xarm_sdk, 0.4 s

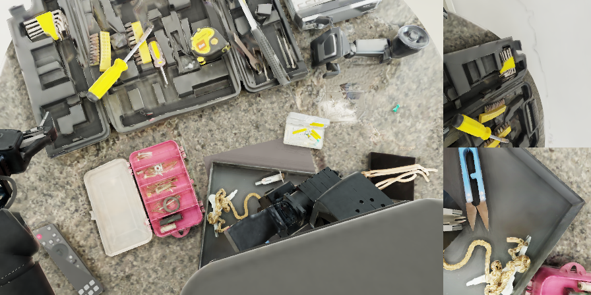R 166 -55 22, -6 25 -97, 97 25 0, 12. L 457 317 142, 77 -25 -58, -28 -96 4, 107. Camera 159 40 903, 19 -5 -98, -27 -96 0
right.set_servo_cartesian([166.3, -55.0, 22.4, 180.0, -14.8, 104.6])
right.set_gripper_position(92)
left.set_servo_cartesian([457.2, 316.5, 141.9, 176.0, -54.5, -13.2])
left.set_gripper_position(850)

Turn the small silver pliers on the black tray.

right.set_servo_cartesian([167.8, -55.7, 22.0, 179.7, -14.9, 104.6])
right.set_gripper_position(212)
